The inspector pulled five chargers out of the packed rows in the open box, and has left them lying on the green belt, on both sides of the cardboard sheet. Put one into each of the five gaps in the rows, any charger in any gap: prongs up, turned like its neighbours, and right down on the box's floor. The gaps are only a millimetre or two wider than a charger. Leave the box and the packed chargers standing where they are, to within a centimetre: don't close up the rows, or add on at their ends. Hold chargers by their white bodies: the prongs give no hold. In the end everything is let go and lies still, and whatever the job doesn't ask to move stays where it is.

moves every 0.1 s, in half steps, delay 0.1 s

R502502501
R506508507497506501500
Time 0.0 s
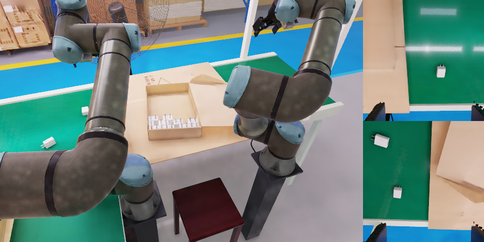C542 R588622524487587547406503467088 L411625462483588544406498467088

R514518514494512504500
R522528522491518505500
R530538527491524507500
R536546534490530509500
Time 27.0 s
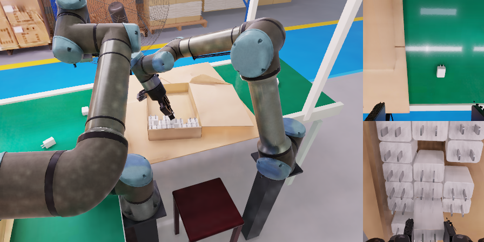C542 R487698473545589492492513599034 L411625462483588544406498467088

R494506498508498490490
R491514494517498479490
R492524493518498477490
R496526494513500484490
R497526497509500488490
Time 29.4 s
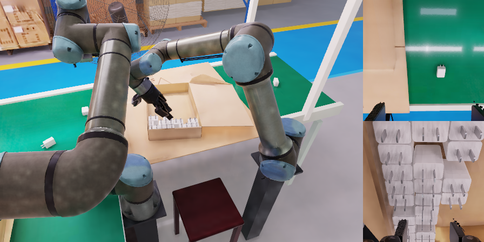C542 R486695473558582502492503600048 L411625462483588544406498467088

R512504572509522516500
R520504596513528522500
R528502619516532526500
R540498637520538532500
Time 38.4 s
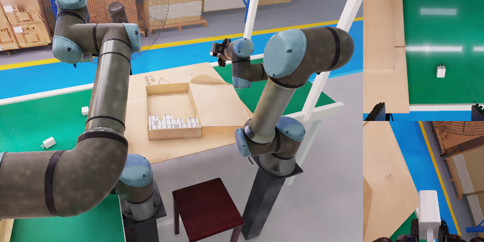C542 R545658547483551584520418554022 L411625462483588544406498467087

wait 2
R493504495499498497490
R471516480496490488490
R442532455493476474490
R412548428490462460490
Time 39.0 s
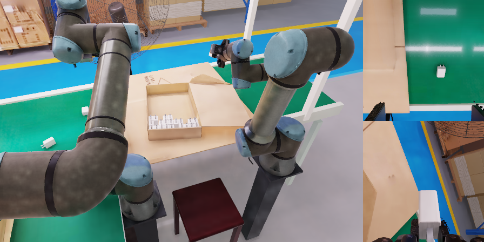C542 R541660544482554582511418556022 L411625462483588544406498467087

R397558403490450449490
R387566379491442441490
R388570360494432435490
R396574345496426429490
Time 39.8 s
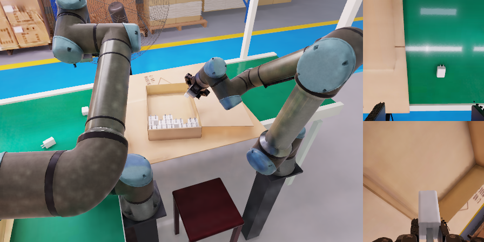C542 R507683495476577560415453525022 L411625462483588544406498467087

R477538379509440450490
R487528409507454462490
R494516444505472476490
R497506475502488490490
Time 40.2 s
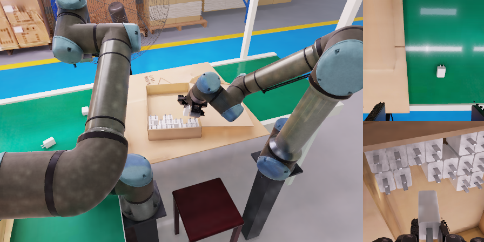C542 R504688478478580556403475497022 L411625462483588544406498467087

R500502496
hold
hold
hold
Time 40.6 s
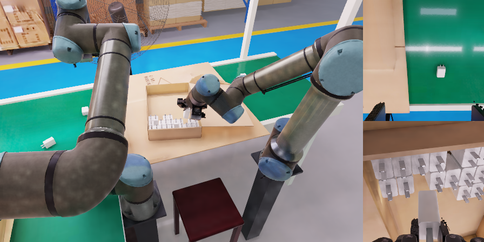C542 R504689476478580556403478493022 L411625462483588544406498467087

hold
R498508499
R498514499
R498520499
R498518499
R498514499
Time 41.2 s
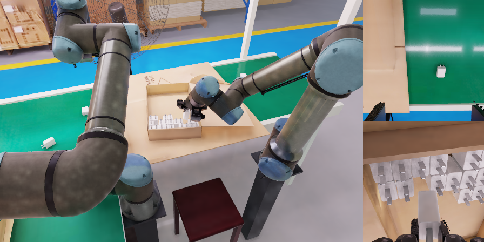C542 R504692476478580556403478493022 L411625462483588544406498467087

R500512500
R500512500
R500514500
R500508500
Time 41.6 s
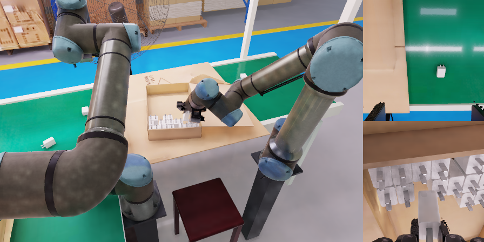C542 R504693476478580556403478493022 L411625462483588544406498467087

R501508498
R501508498
R501510498
R500506500
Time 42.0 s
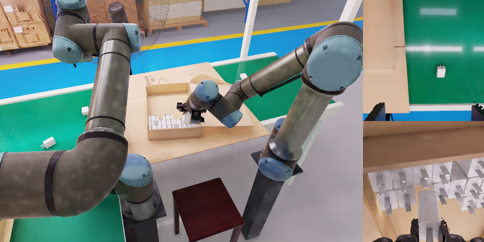C542 R504695476478580556403478493022 L411625462483588544406498467087

R502506501
R502506501
R503506499
R503504499
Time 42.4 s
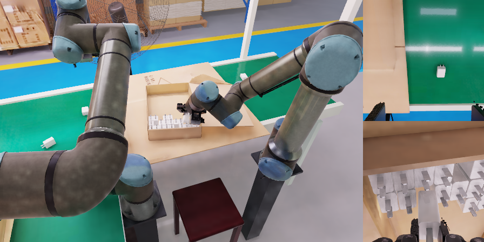C542 R504696476478580556403478493022 L411625462483588544406498467087

R504502500
R504502500
hold
R502502501
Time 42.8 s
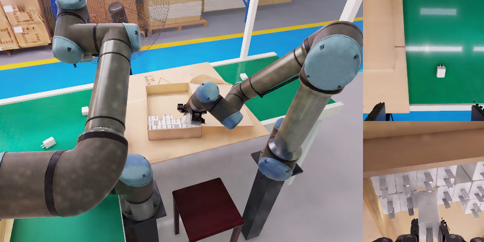C542 R504696476478580556403478493022 L411625462483588544406498467087

R500502500
R498504499501500498490
R498506499501500496490
R496504499500498494490
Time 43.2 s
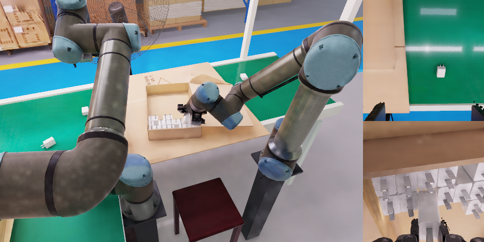C542 R504697476479580556403479493022 L411625462483588544406498467087

R496504499
R496504499500500494490
R498504499
hold
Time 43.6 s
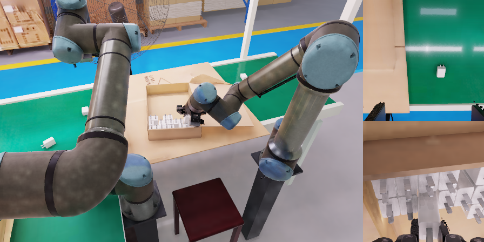C542 R504698476482581556402483493022 L411625462483588544406498467087

hold
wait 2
R496504500498498488490
R492510499496498477490
R490516498495498474490
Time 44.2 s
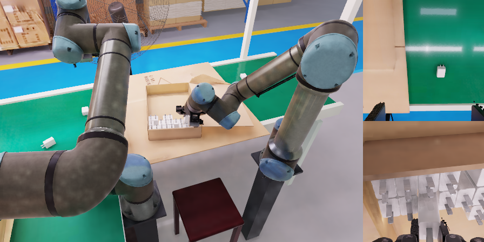C542 R503699476486582555401488492022 L411625462483588544406498467087

R492520499496500477490
R496516500496500488514
R497508501499500493500
hold
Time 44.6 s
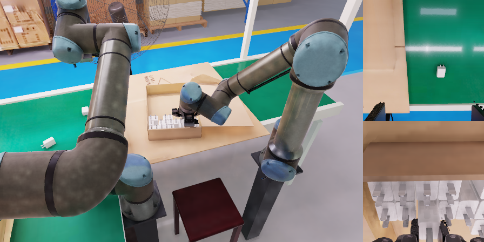C542 R502701476494584554400498492026 L411625462483588544406498467087

R502500501500500500495
R500488500500500500489
R500478500500500500490
R500468500500500500534
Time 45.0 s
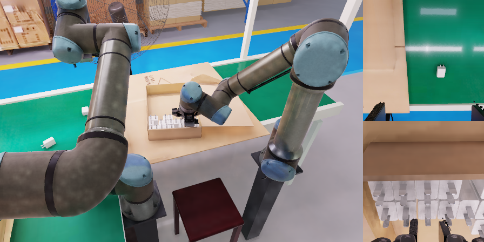C542 R502700476494584553400498492025 L411625462483588544406498467087

R500466500500500500534
R500464500500500500532
R499464502500500500519
R499478502500500500506
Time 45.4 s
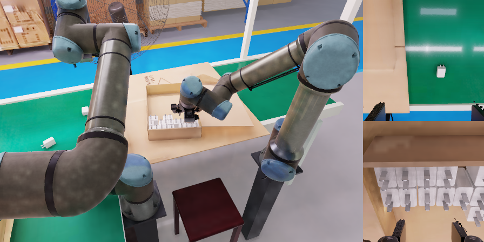C542 R502695476494584553400498492055 L411625462483588544406498467087

R499490502
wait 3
R497498507501504503500
R490496530501514509500
R478492567499530519500
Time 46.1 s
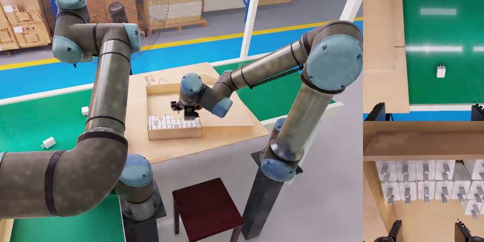C542 R502692477494584553400497494058 L411625462483588544406498467087

R469488606496544531500
R467484642497558540500
R473484675499568547500
R485484705499578551500
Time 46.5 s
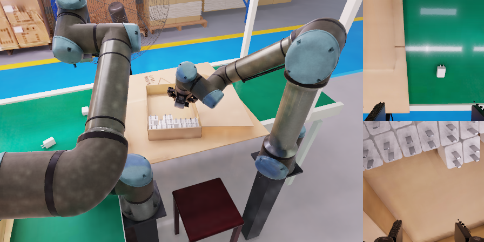C542 R497690497493584554405478522058 L411625462483588544406498467087

R503484730499582558500
R527482750502586561500
R554484758503586562500
R579488760506586561500
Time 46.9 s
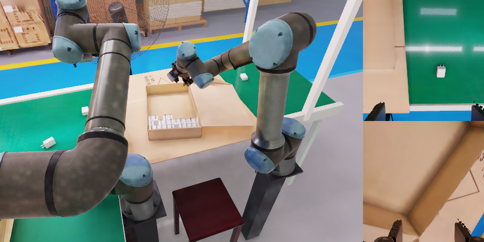C542 R500686544493581559448447567058 L411625462483588544406498467087

R603490750509582559500
R623492736510576556500
R634494710512568552500
R633496680510558545500
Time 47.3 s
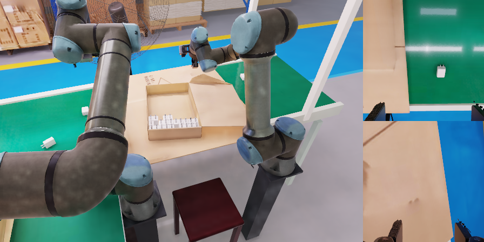C542 R517685582495575565499434575058 L411625462483588544406498467087

R620498642511548537500
R596498605509536527500
R563502564506522517500
R528502528501510507500
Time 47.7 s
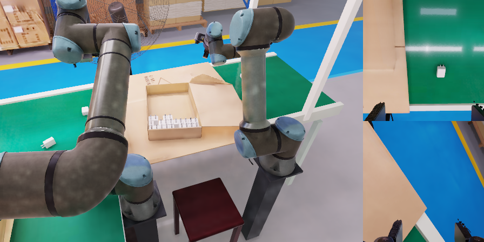C542 R537684607498570571534434566058 L411625462483588544406498467087

R506502507
hold
hold
hold
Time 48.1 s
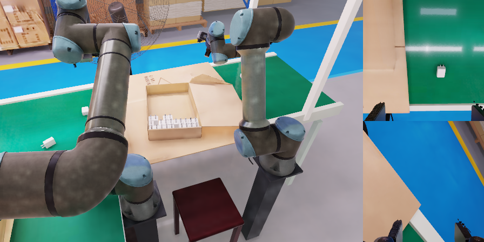C542 R540684609499570571537434565058 L411625462483588544406498467087

R515510500500504506500
R559536498496516520500
R623572489493532538500
R672600474490546556500
R698610452490556569500
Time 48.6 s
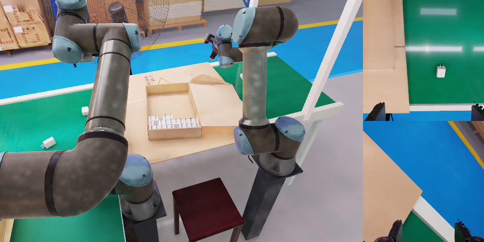C542 R553692608497571570555443561058 L411625462483588544406498467087

R698604430489562575500
R683588414492562574500
R650568409495556567500
R612546420496546554500
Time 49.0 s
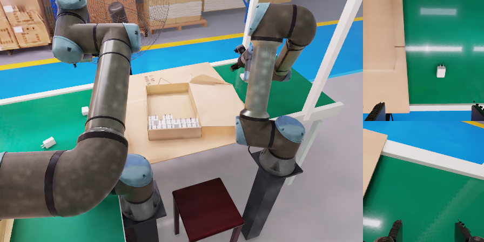C542 R586710596490572568591480535058 L411625462483588544406498467087

R567526445497530535500
R529510475498514516500
R507500494
hold
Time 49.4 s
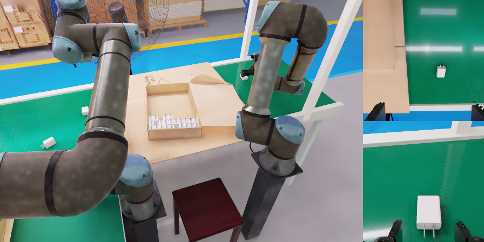C542 R598715587487571569598500519058 L411625462483588544406498467087

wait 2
R501508507
R501518513
R501526520
R499528519
R499520513
